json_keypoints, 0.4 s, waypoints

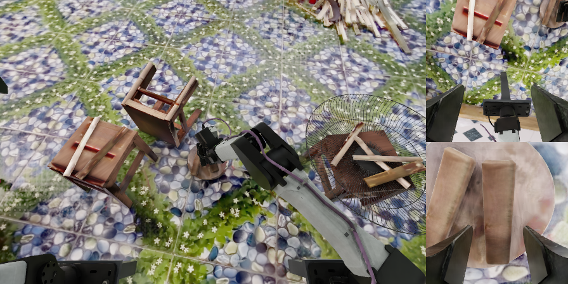R 421 1 53, 45 12 -88, 25 -97 0, 65. L 276 360 666, 46 1 -89, 3 -100 0, 87. Camera 67 1 875, 47 0 -88, 0 -100 0
{"right": {"points": [366.8, -13.1, 158.6, 410.8, 41.9, 52.6, 431.9, -40.0, 52.6]}, "left": {"points": [221.0, 357.8, 773.1, 277.8, 306.1, 666.5, 274.1, 413.0, 666.4]}}

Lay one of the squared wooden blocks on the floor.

{"right": {"points": [366.0, -13.7, 151.5, 410.1, 40.9, 45.5, 430.9, -40.2, 45.5]}, "left": {"points": [221.0, 357.8, 773.2, 277.7, 306.1, 666.5, 274.0, 413.0, 666.4]}}
